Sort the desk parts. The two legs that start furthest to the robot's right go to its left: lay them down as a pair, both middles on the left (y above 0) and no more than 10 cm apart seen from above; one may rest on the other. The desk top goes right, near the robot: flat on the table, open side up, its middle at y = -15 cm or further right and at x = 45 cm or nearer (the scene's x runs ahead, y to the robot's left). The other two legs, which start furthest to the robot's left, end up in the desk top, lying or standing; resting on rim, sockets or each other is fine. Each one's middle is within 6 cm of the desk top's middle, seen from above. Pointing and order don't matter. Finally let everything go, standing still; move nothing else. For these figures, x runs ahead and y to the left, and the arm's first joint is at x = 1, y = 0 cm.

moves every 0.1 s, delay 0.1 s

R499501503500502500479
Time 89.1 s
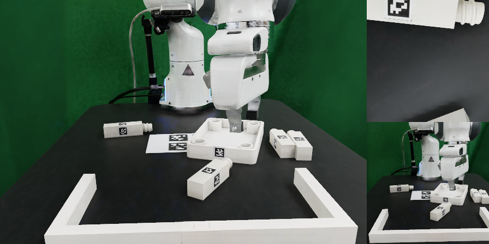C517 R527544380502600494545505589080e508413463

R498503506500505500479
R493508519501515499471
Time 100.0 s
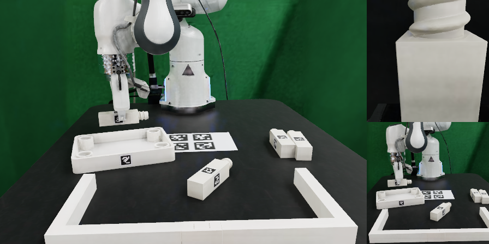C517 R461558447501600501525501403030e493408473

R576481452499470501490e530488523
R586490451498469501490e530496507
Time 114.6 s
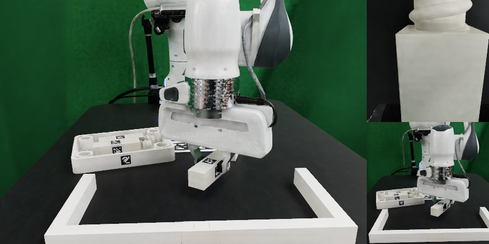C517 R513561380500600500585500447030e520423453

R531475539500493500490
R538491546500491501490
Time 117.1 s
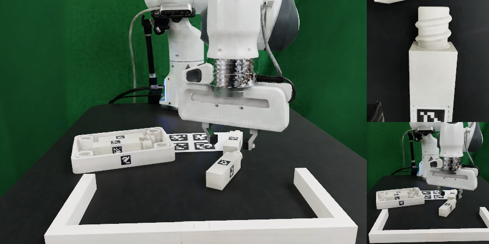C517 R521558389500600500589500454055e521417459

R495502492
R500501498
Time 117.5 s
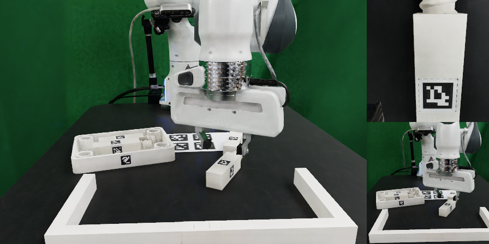C517 R519558386500600500588500453055e520419458

hold
hold
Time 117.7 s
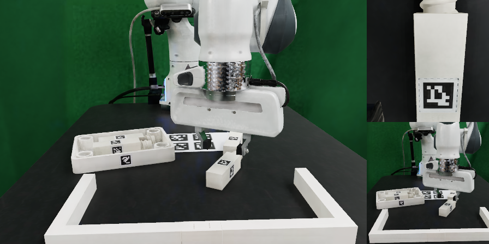C517 R519559386500600500588500453055e520419458

hold
hold
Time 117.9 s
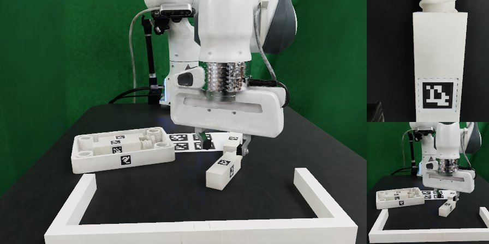C517 R519559386500600500588500453055e520419457

hold
R501503500
R501505501
R501513502
R501519502
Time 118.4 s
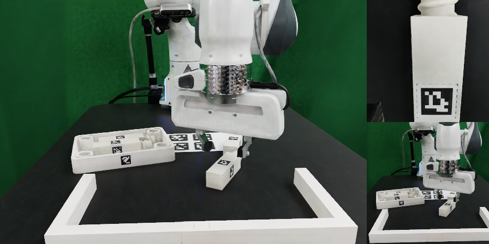C517 R519560387500600500588500453055e521420456

R501520501
R501516500
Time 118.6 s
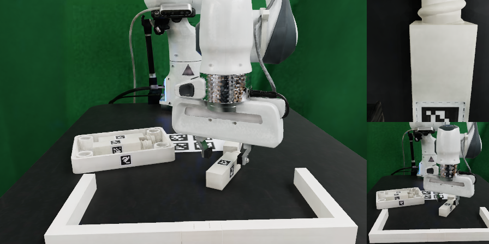C517 R519565387500600500588500453055e521422454

R500507500
R500503500
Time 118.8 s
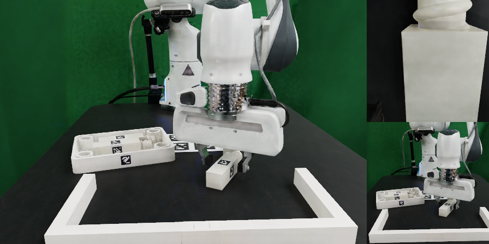C517 R519568387500600500588500453055e521424452

R500501499500501500460
R500501499500501500460
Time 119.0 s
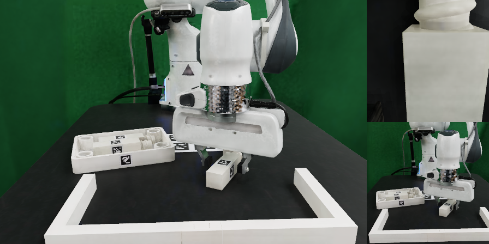C517 R519568387500600500588500453048e521425452

R500500500500500501460
R500500501500500501471
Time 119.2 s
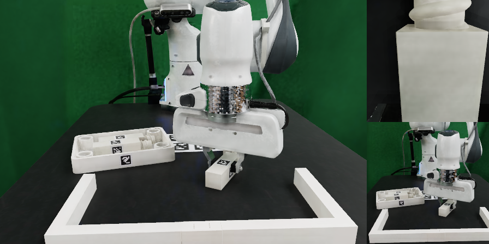C517 R519568387500600500588500452030e521425451

R500500501500500501471
R499500500500500500471
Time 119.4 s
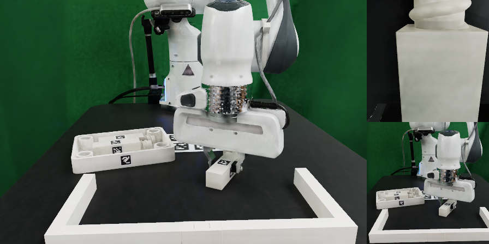C517 R520568387500600500588500452030e522425451

hold
hold
hold
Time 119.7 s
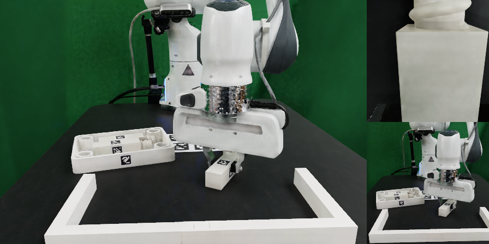C517 R519568387500600500588500452030e522425451

hold
R500494501
R500488500
R501472501
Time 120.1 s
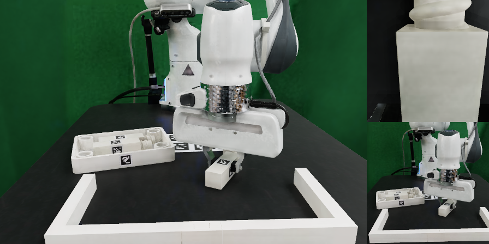C517 R519567387500600500588500452030e521424452

R501461501
R508465511500498500490
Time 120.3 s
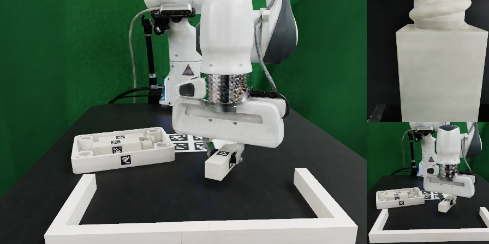C517 R519561387500600500588500453030e521420456

R514476519500496500490
R527491533500494501490
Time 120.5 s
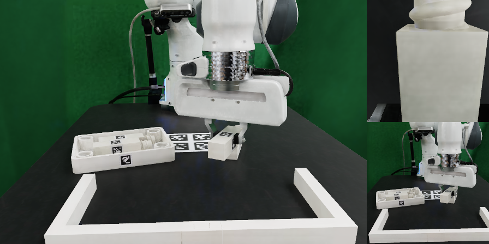C517 R521554390501600500589500455030e520415462

R535496541499492501490
R538500546499491500490
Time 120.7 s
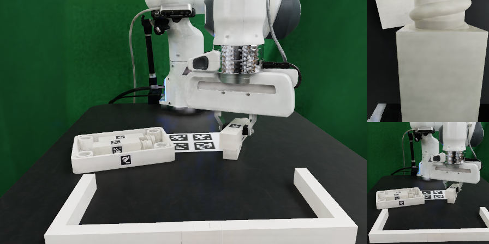C517 R528553397500600501592500460030e521413467

R536501545499491500490
R526511532500493500490
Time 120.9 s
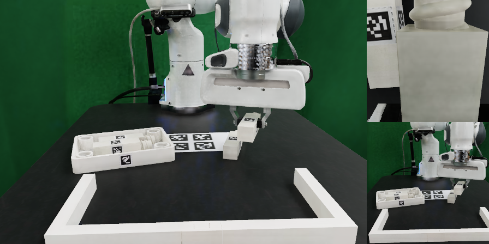C517 R536553407500600500594500467030e522411471

R519521522499496500490
R507529508
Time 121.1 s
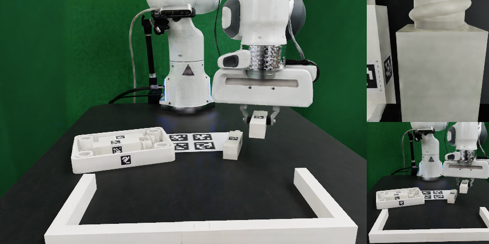C517 R541556414500600500596500471030e525411472

R503529501
R501520497
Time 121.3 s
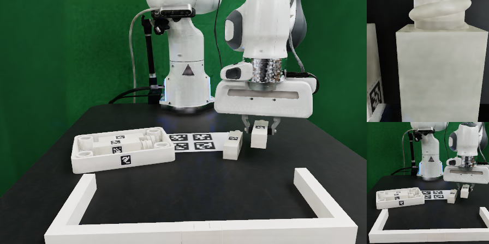C517 R542562416499600500596501472030e528414467

R501515497
R501507499
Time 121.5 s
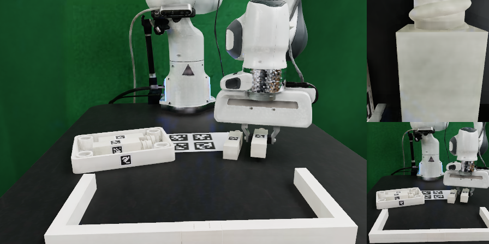C517 R542566415499600500596501472030e529417463

R501504499
hold
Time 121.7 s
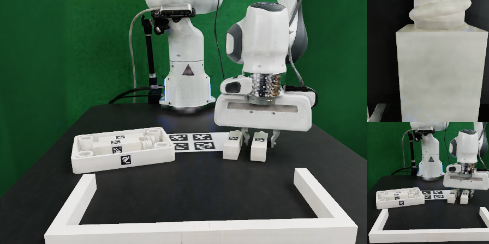C517 R542568415499600500596500472030e529418462

hold
hold
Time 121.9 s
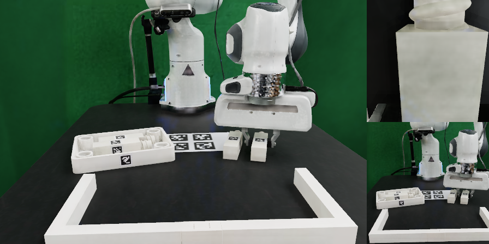C517 R542568415500600500596500472030e529419462

hold
hold
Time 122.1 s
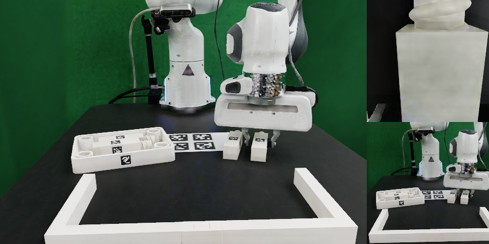C517 R542568415500600499596500472030e529419462

R500499500500500500514
R500498500500499500511
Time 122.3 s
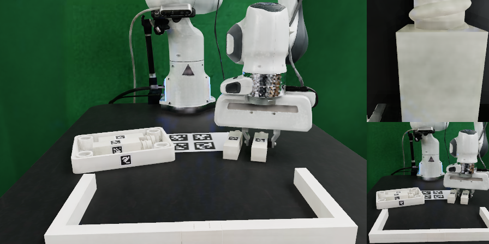C517 R542568415500600499596500472030e529419462

R500494500500499500508
R500490500
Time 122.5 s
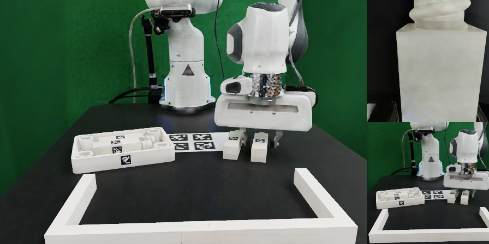C517 R543568415500600499596500472040e529418462

R500472501501500500508
R500458502501500500508
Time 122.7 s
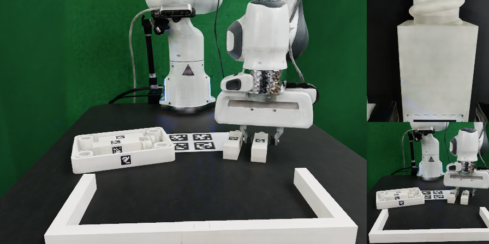C517 R543565414500600499596500473042e528416465

R500446503501501500523
R498448503500501501520
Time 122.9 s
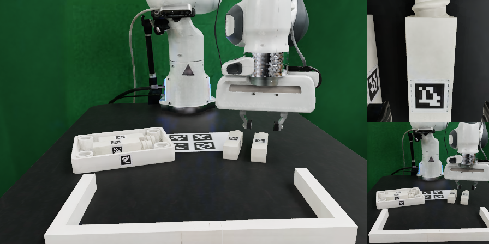C517 R543555414501600500596499472052e524410473

R497459502500500501521
R498469502501500501513
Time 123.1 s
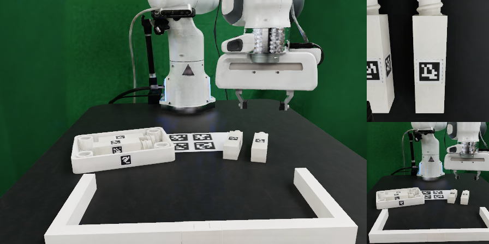C517 R543544414501600499596499472069e518405481

R499484502501500501506
R500492501
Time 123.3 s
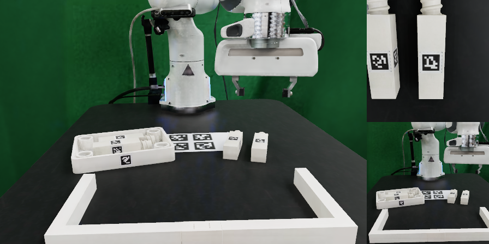C517 R543539415500600500596500472078e514403486

hold
hold
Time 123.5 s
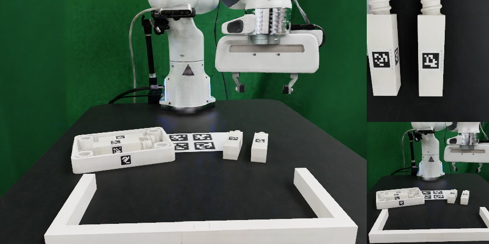C517 R543538415500600500596500473078e513402487

hold
hold
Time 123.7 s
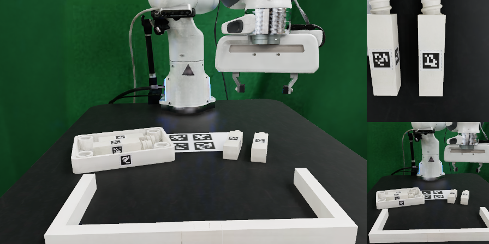C517 R543538415500600500596500472078e513402487

hold
hold
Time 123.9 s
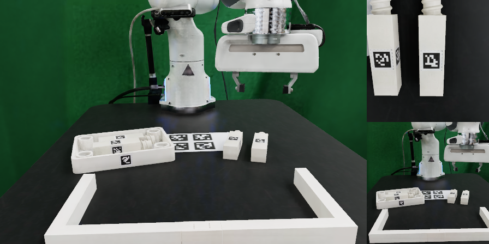C517 R543538415500600500596500472078e512402487

hold
hold
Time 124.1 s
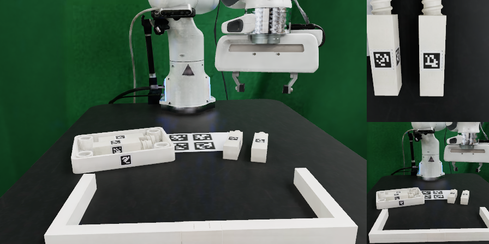C517 R543538415500600500596500472078e512402487

hold
hold
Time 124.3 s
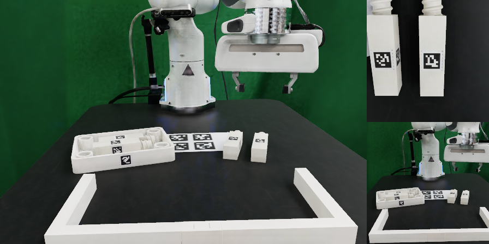C517 R543538415500600500596500472078e512402487

hold
hold
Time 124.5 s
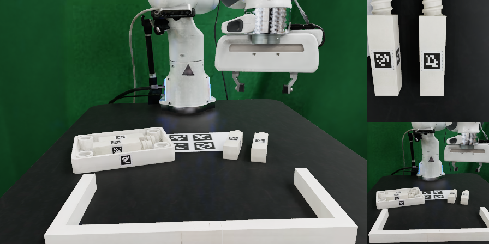C517 R543538415500600500596500472078e512402487

hold
hold
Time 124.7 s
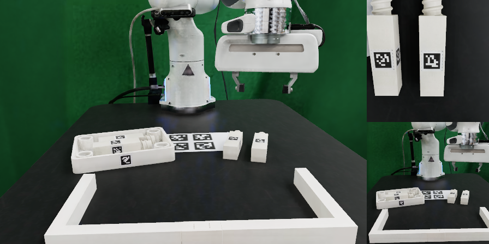C517 R543538415500600500596500472078e512402487

done
